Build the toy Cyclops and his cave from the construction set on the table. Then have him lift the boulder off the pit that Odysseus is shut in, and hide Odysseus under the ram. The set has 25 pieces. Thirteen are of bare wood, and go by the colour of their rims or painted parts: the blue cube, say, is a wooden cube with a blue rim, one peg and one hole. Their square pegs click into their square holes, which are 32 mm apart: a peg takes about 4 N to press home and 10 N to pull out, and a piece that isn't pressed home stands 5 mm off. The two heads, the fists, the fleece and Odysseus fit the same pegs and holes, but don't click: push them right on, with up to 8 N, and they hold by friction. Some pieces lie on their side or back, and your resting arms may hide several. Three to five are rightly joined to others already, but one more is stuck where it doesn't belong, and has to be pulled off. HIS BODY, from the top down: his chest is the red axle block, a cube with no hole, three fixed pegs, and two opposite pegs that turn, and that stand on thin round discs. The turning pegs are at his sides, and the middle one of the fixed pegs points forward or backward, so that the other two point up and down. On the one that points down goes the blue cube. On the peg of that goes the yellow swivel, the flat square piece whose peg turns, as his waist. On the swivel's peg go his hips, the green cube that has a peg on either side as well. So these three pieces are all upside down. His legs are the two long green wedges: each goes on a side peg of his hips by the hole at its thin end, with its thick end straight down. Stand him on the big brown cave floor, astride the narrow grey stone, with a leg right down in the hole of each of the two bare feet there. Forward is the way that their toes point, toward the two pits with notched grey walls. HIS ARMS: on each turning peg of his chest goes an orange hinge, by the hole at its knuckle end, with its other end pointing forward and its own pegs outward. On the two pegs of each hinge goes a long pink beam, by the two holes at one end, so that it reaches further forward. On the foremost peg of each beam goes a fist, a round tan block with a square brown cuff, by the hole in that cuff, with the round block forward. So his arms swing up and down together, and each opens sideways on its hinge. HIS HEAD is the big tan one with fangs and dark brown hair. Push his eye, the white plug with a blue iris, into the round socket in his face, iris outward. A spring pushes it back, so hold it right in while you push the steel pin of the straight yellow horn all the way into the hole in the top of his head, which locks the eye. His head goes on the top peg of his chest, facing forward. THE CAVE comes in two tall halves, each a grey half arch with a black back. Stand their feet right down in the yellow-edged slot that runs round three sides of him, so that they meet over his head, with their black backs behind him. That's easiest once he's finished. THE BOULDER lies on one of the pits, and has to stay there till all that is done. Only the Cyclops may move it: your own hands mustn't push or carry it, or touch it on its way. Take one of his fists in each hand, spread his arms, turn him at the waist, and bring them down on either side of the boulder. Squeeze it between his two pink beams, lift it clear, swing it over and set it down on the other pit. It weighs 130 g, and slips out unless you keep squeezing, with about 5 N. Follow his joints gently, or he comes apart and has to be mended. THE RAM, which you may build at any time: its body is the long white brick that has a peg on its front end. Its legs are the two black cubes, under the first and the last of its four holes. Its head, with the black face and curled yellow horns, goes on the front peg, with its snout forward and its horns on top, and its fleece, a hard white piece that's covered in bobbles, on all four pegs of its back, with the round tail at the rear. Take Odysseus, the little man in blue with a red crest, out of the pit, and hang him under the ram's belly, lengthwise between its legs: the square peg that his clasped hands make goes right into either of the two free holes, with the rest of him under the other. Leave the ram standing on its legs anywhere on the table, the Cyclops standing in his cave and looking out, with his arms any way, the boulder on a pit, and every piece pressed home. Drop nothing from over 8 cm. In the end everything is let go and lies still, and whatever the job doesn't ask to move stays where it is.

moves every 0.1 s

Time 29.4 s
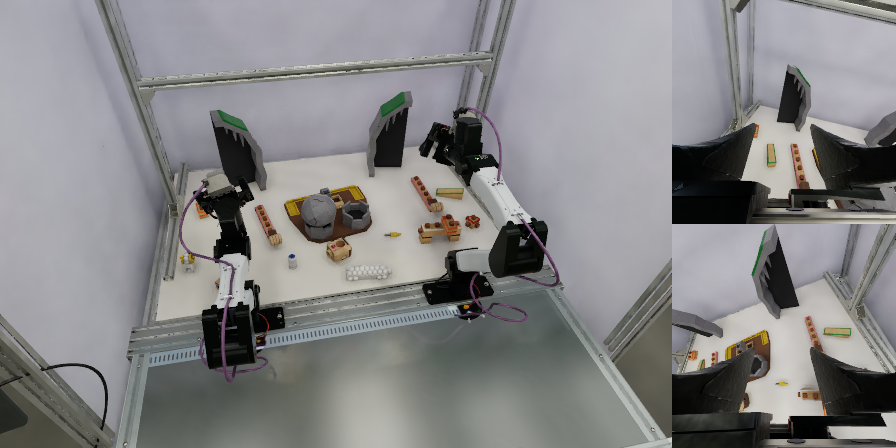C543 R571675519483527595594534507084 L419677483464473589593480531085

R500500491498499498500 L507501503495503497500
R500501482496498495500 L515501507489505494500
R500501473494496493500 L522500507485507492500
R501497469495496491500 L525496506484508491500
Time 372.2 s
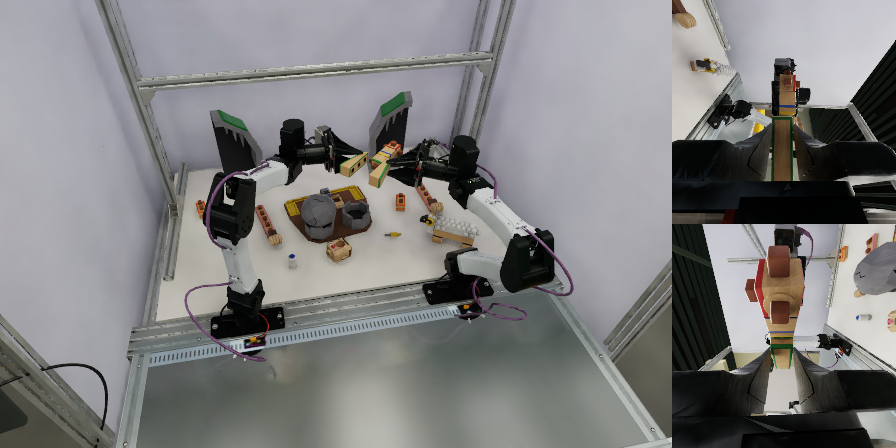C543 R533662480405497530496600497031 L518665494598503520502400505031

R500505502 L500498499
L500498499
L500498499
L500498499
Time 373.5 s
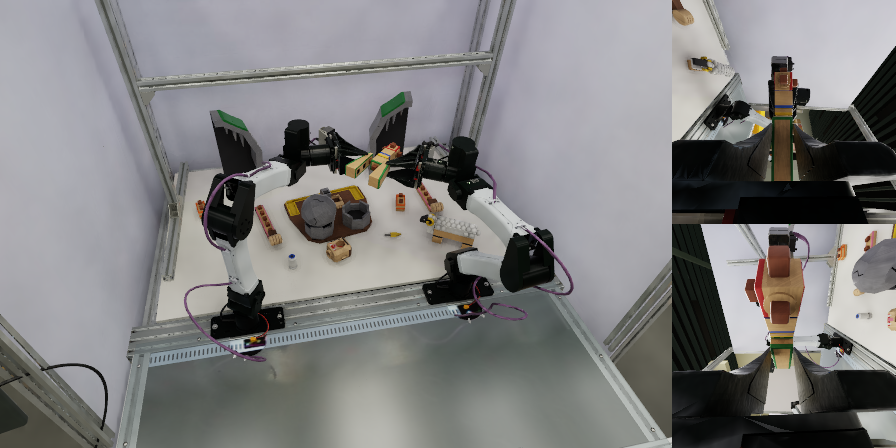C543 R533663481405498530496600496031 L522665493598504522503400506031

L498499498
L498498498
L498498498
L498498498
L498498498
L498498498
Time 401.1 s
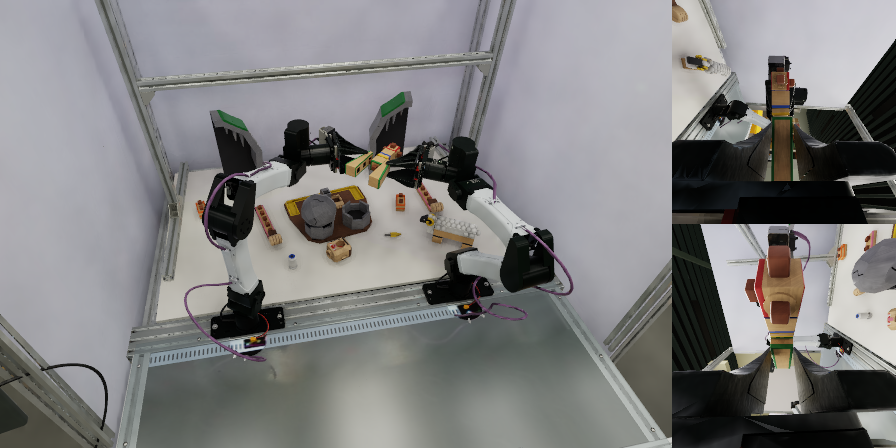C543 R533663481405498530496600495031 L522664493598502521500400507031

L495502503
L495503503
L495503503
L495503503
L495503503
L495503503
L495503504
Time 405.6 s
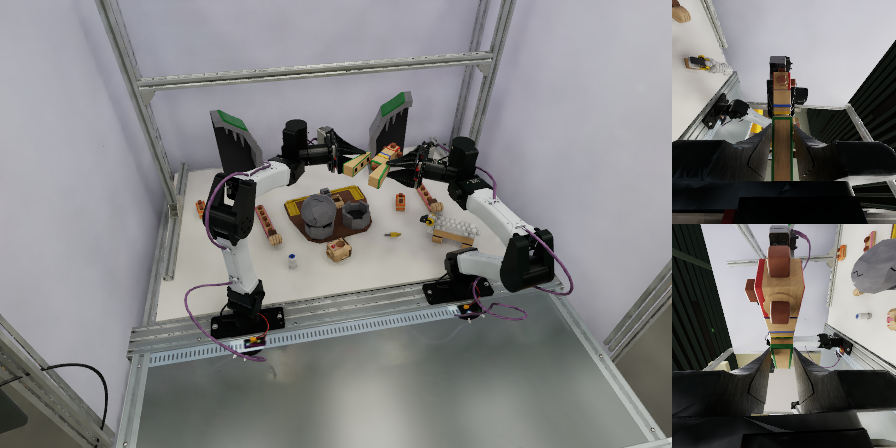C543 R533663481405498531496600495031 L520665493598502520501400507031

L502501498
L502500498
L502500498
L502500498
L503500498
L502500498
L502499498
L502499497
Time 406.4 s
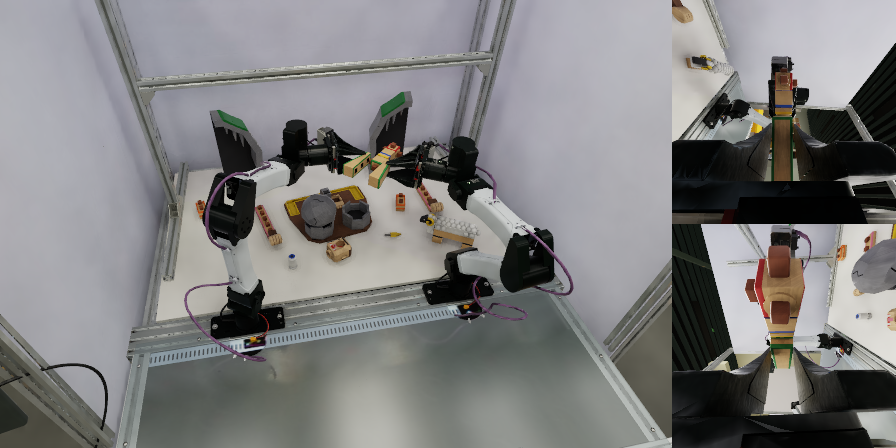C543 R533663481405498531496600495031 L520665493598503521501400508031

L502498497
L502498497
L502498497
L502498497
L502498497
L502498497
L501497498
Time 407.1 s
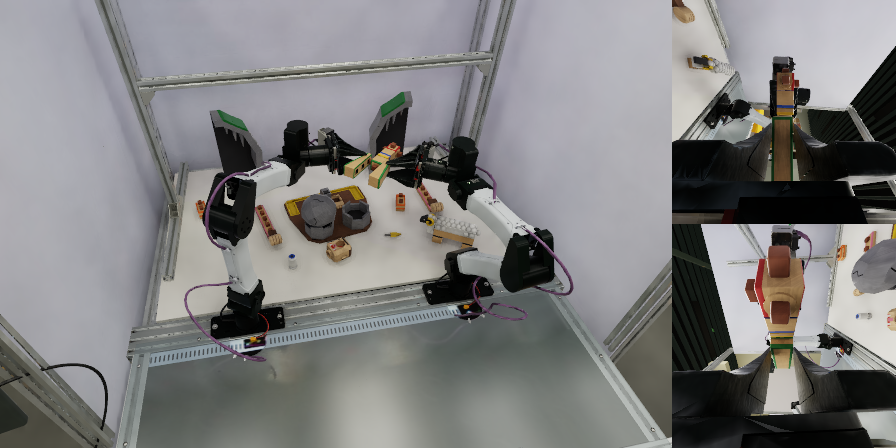C543 R533663481405498531496600495031 L521666493598504521502400508031

L500496498
L500496499
L500495498
L499495498
L499495498
L499495498
L499495498
L499495498
L499495498
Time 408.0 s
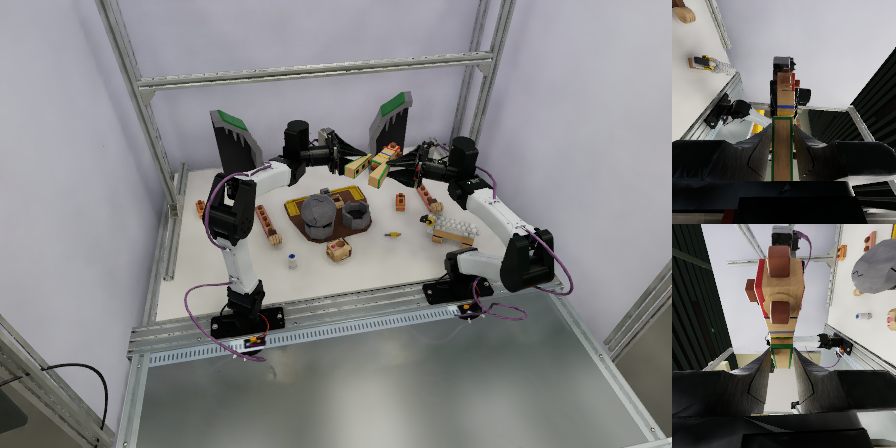C543 R533663481405498531496600495031 L521666493598504521503400508031

L499496499
L500497500
hold
hold
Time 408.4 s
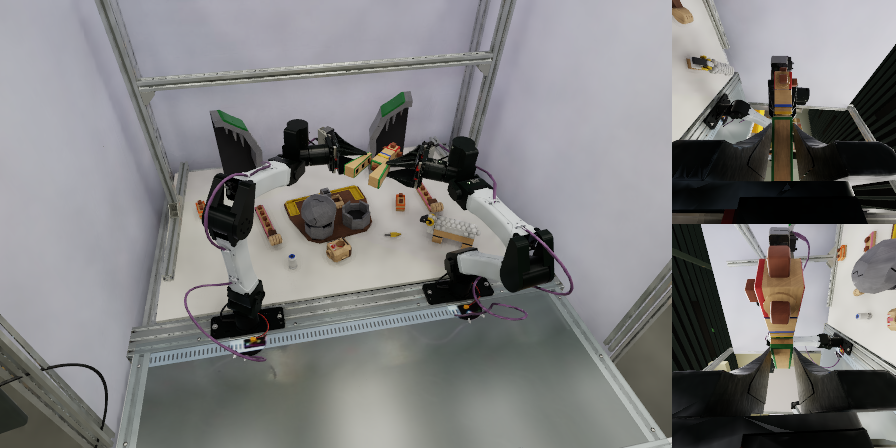C543 R533663481405498531496600495031 L521665493598503521502400507031

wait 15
L502501497499501500490
L504501495499502500490
L506501493499503500490
L508501491499504500490
L508501491499504500490
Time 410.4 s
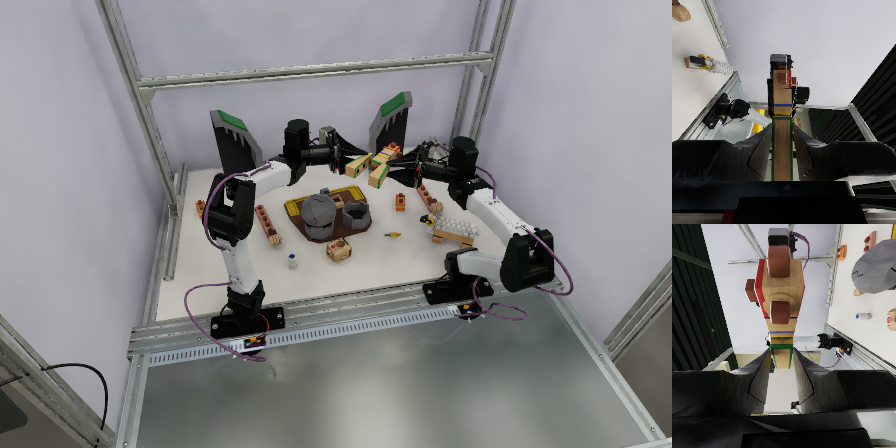C543 R533663481405498531496600495031 L522665492598503520502400506031

L510501489499504500490
L510501489499504500490
L509501489499504500490
L509501490499504500490
L509501490499504500490
L509501490499504500490
L509501490499504500490
L509501490499504500490
L508501491499504500490
L502501497
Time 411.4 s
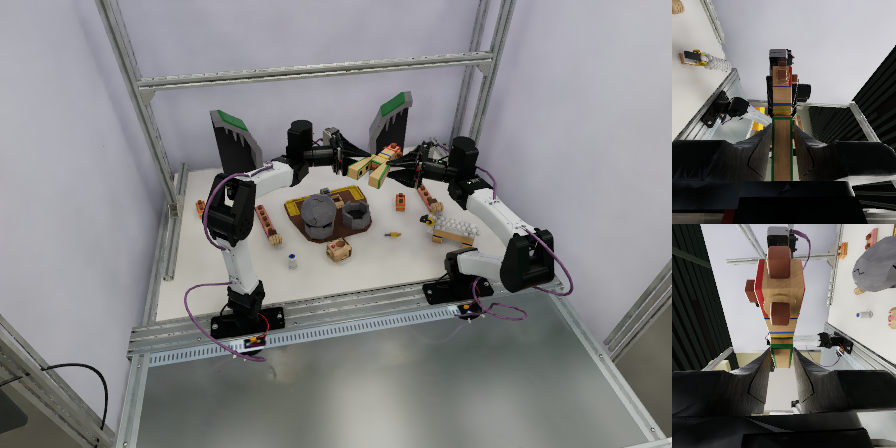C543 R533663480405498530496600495031 L524665490598503518502400506031

L501501498
L501501498
L501501498
L501501498
L501501498
L501501498
L501501498
L501501498
L500501498
R499502506499503499490 L504500489499504500490
R499504511498505499490 L507500480499507500490
R498506516497506499490 L510500471498510500490
R498507520497508499490 L513499463498513500490
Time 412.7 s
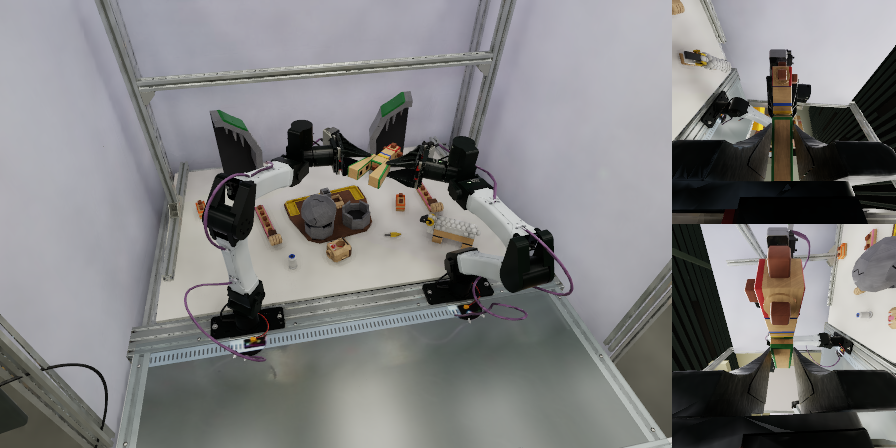C543 R533663480405498530496600495031 L524665490598503518502400506031

R498506519497508499490 L513499464498512500490
R498506519498508499490 L512499465498512500490
R498506519498508499490 L512499465498512500490
R498506518498508499490 L512499465498512500490
R499505514498506499490 L509500472498509500490
R499504511499505500490 L507500478498506500490
R499503509500504500490 L506500482498505500490
R499503509500504500490 L506500482498505500490
R499502507500503500490 L505500486499503500490
R499502505 L504500489499502500490
R499501504501502500490 L503500491499501500490
R499501502 L502501494499499500490
R499501501501501500490 L501501497
R500500500 L500501499499497500490
L500501499499497500490
L500501499499497500490
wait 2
L500501498
L500501498
L500501498
L500501498
L500501498
L500501498
L500501498
L500501498
L500501498
L500501498
L500501498499498500516
L500501498499498500516
L500501498499498500516
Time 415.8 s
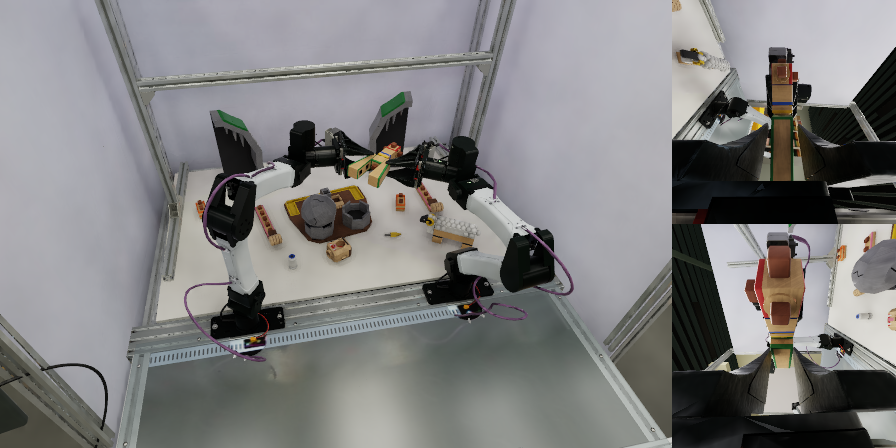C543 R533662481405498531496600495031 L526664488598503517502400506045

L495501502
R499501498 L491502508499496501500
R500501498 L492502508499497501500
R500501498 L493503508
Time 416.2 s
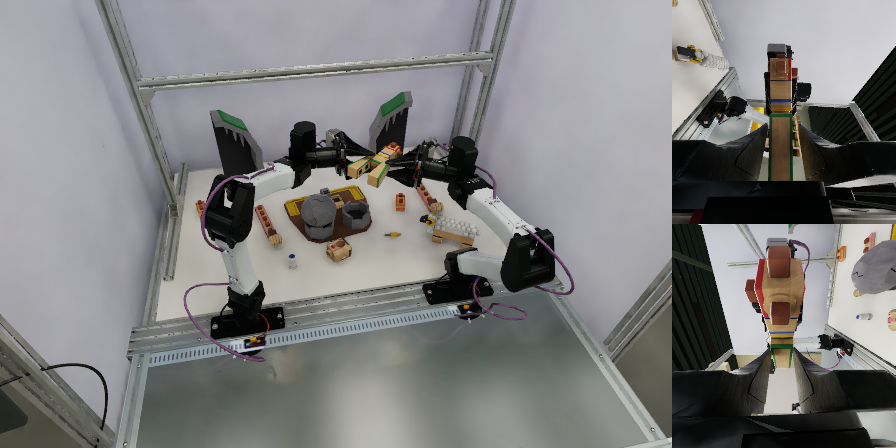C543 R533662481405498532496600495031 L526664488598503518502400507046

L495503506
L495503506
L495503506
L495503506
L495503506
R500501498 L495503505
R500501498 L497502503
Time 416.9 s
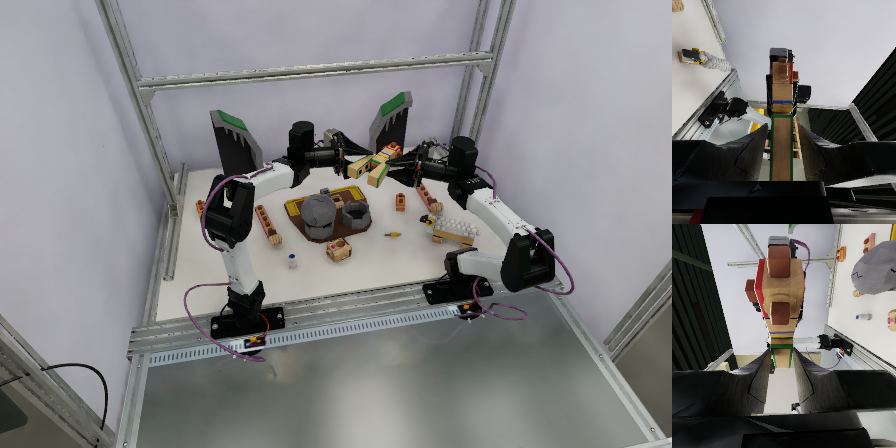C543 R533662481405498532496600495031 L525664489598504520502400508046

hold
hold
hold
L489500499
L477500498501500500500
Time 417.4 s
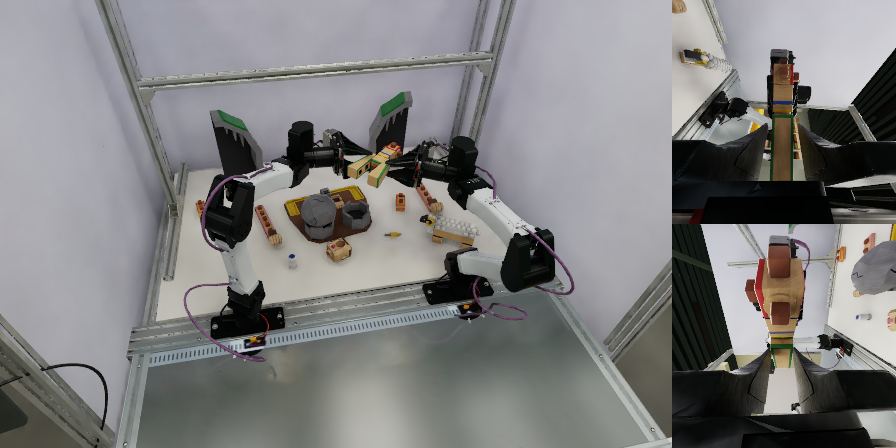C543 R533663481405498532496600495031 L523665490598504521503400508046

R498505497507496498490 L470502495503501500500
R496508495514493495490 L469502490505502500500
R494512493520490493490 L478504485511504501508
R493513494524489493490 L484508483517506501508
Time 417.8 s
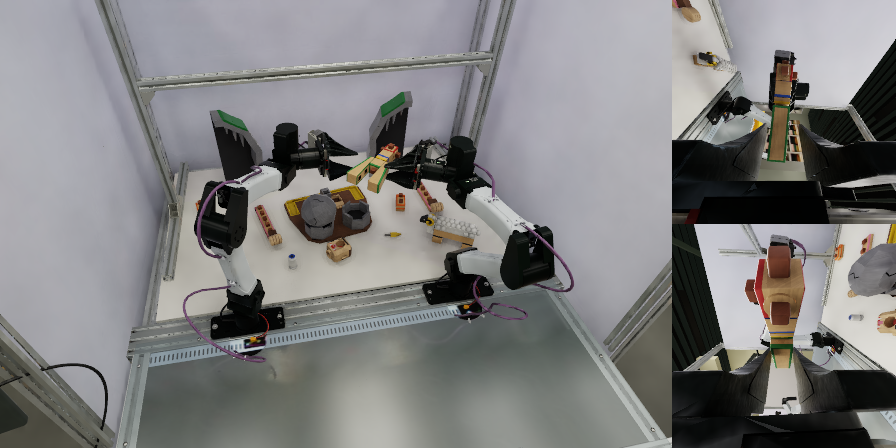C543 R532665480403500526501600505031 L514665489597504523503400506051

R494512493526489493490 L489511483523506502506
R494510491528489493490 L492512483528506502500
R493509490529488493490 L493512484532506502500
R493509491529488493490 L494511484534506502500
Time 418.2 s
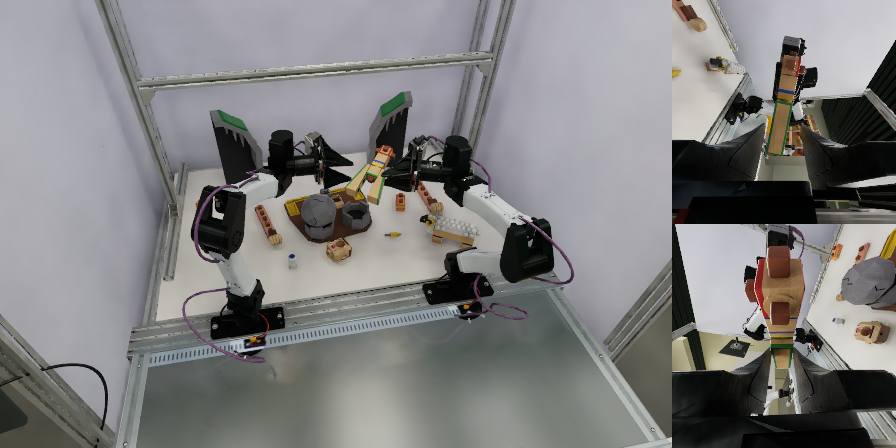C543 R530670477401502516506596528031 L511670485598503520505401486054

R493508492528488493490 L494511485535505501500
R494508493527488493490 L494511485536505501500
R494508492526489493490 L494512485536505501500
R495508492525489493490 L494511486536505502500
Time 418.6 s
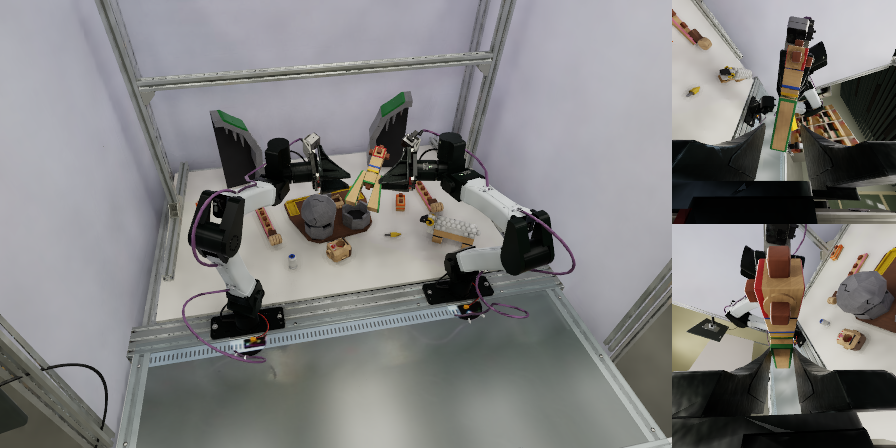C543 R528673475400505507508585552031 L509674481599500517506409460054

R495510492524489493490 L494511487536504502500
R495510493524489493490 L494511487536504502500
R495511493523489493490 L494513487536504502500
R495511492523489493490 L494513487535505502500
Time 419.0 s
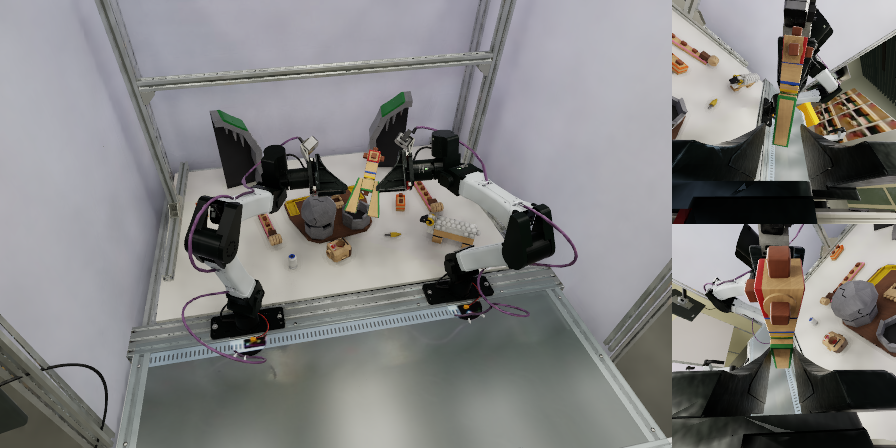C543 R526676473401511499507571570031 L507678477599498513507424435054

R495512492523489492490 L494514488535505502500
R495512493523489492490 L495513488534504502500
R497509496517492494490 L496510492526503501500
R498510497516493494490 L498508492524503501500
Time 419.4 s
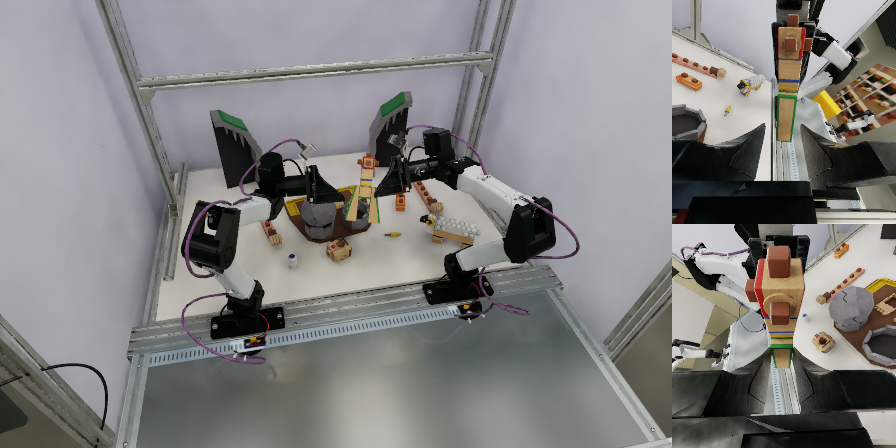C543 R525679471402518492503554584031 L506681473599497510506443418054

R498509498514494495490 L500507493521504501500
R497507497514494495490 L500509493520503501500
R497505498511495496490 L501507494516503501500
R498505498512495496490 L504506494514503501500
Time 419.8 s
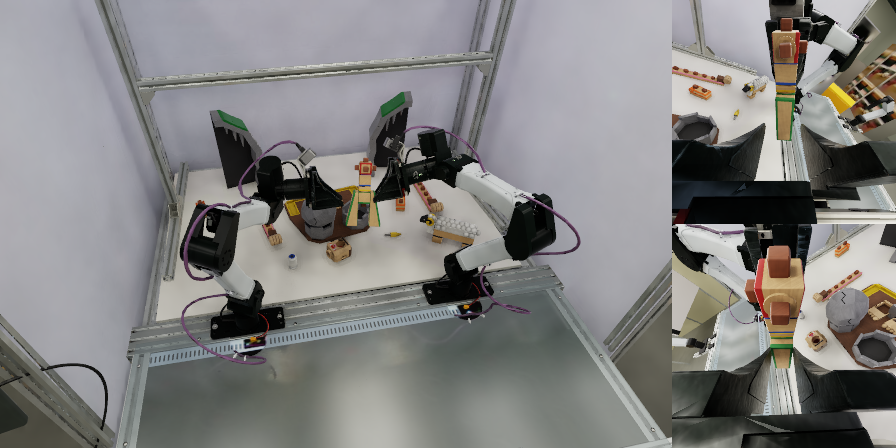C543 R524682470403523489501544590031 L505683472600496508506455411054

R497505497513495496490 L507505494514503501500
R497505497514494495490 L509507493513503501500
R497504497511495496490 L508507493510503501500
R499501500507497497490 L506506495507502500500
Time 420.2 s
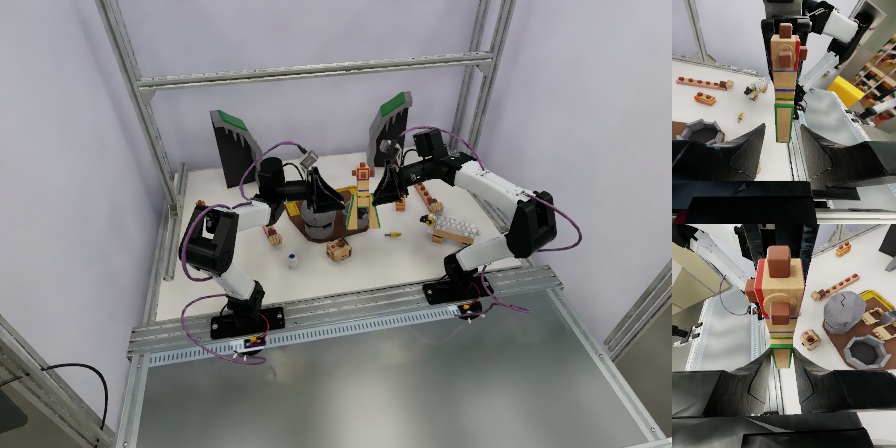C543 R524684469405528487497533594031 L506683471600497506504465406054

R500500500503498498490 L504504498505502500500
R499498500 L504503498503501500500
R499497500 L504502498503501500500
R499497500 L504502499
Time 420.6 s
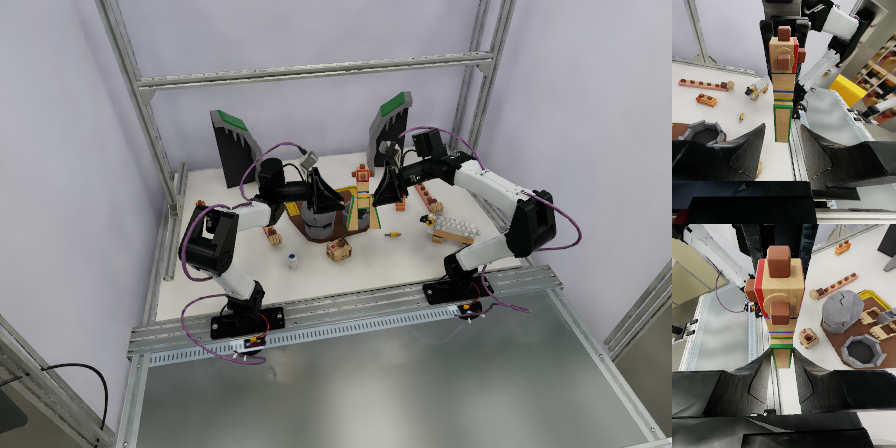C543 R524685469406530487497530595031 L506684471600497506504467406054

R499496499 L504502498
R499496499 L504502498
R499496499 L504502498
R499496500 L504503498
R499496500 L504502498
R499496500 L503502499
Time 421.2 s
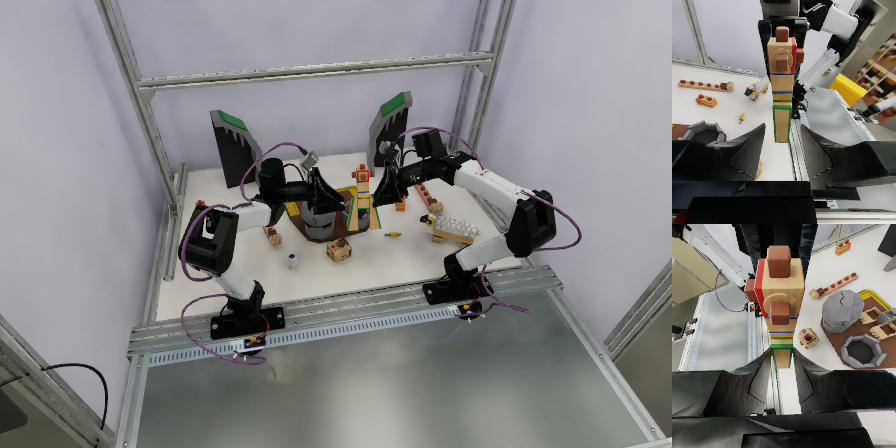C543 R524685469406530487497530595031 L507684470600496505504468405054

R499495499 L503502499
R498496499 L503502499
R498496500 L503502499
R498495500 L502502499
R499495499 L502502500
R499495499 L502502500
R499495499 L502502500
R499495499 L502503500
R499495499 L502502500
R499496499 L502502500
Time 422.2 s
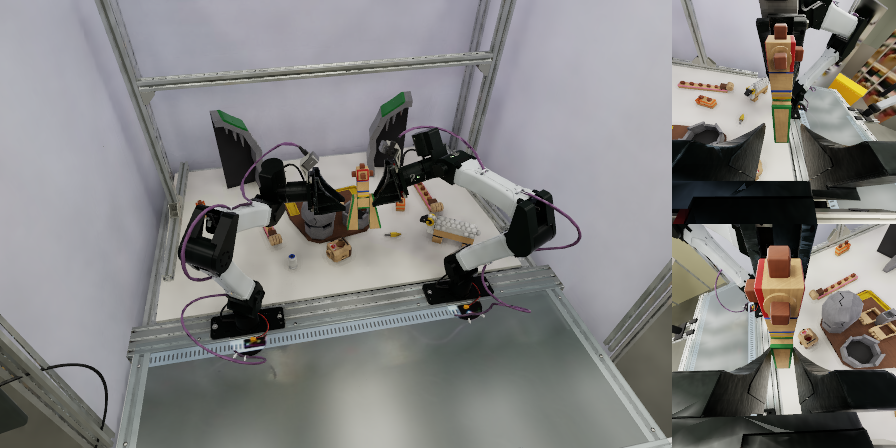C543 R524684469406530487497530595031 L507684470600496505504469405054

R499498499 L502502500
L502502500
L501502500
L501502501
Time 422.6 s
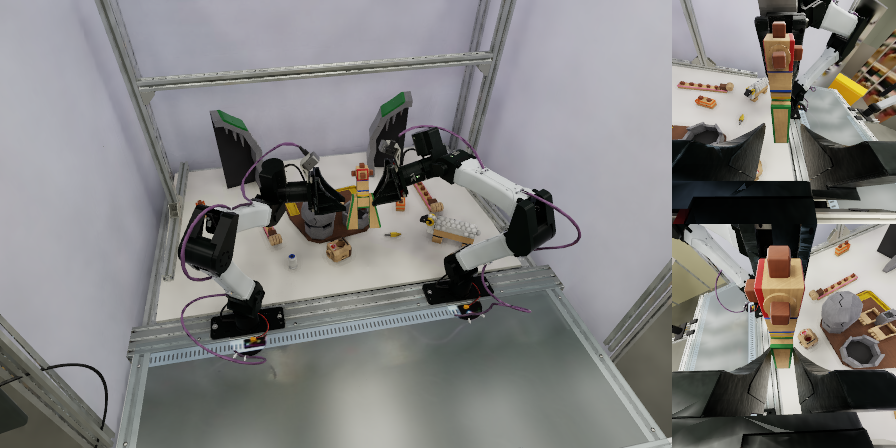C543 R524684469406531487497530595031 L507684470600496505503469405054

R499499498 L501502501
L500502501
L501502501
L501502501
L500502501
L506502501
L512501502
L518501503
